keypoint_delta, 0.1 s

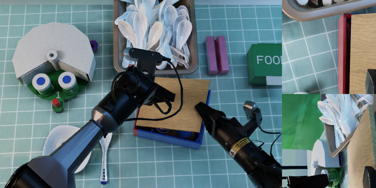R 150 885 275, -54 33 78, 35 93 -15, 5. L 12 878 312, 10 96 28, 97 -3 -22, 0. Camera 1034, 0 94 33, 100 0 0

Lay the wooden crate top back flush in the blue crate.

R502506496501504499498495501 L500500500
